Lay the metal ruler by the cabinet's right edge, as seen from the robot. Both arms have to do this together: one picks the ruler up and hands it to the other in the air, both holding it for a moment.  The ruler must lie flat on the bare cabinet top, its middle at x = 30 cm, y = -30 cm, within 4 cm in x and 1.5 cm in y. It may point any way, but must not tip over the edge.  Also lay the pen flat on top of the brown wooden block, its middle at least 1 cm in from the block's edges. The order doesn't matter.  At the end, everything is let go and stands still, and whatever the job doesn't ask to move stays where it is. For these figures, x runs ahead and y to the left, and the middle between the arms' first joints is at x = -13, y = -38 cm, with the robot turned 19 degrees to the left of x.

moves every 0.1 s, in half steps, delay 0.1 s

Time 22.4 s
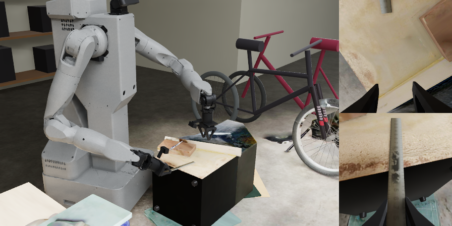C520 R502728658567557548559500419020e366671666 L551699695499600501451499587041e517632797

hold
hold
R500500500500500500523
R500500500500500500523
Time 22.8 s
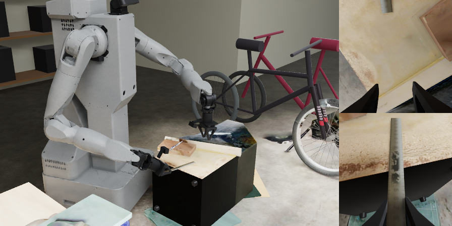C520 R502728659567557548558500419020e366671666 L551699695499600501451499587041e517632797

R500500500500500500516
hold
hold
hold
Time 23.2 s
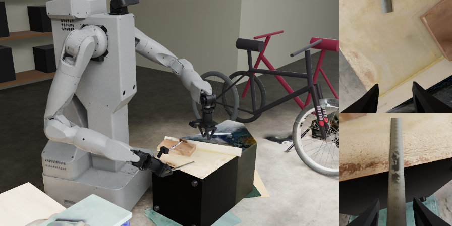C520 R502729659567557548558500419041e365671666 L551699695500600501450499587041e517632797

hold
R485464488
R468430475
R459404468
R447416464
R464454483
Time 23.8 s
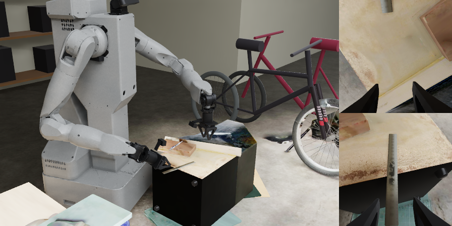C520 R498714654568556547558499418041e360670664 L551699695500600501451499587041e517632797

R484486497
R496502506
R496502506
hold
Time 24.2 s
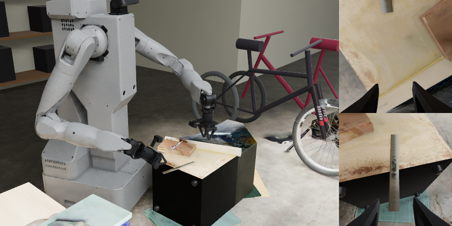C520 R495711652567557547558499419041e356668663 L551699695500600501451499587041e517632797

hold
hold
hold
hold
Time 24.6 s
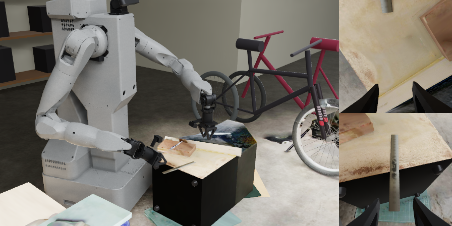C520 R495711652567557547558499419041e356668663 L551699695500600501451499587041e517632797

hold
hold
hold
hold
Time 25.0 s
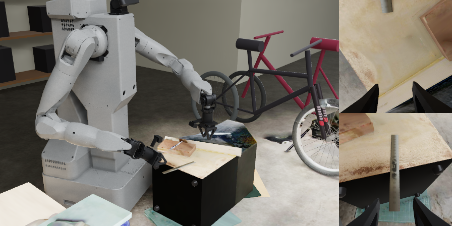C520 R495711653567557547558499419041e356668663 L551699695500600501451499587041e517632797

hold
hold
hold
hold
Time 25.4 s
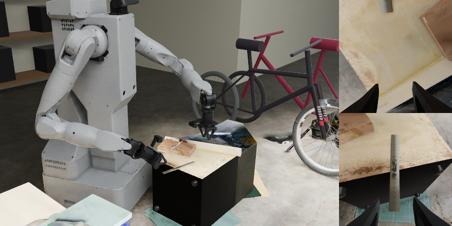C520 R495711653567557547558499419041e356668663 L551699695500600501451499587041e517632797

done
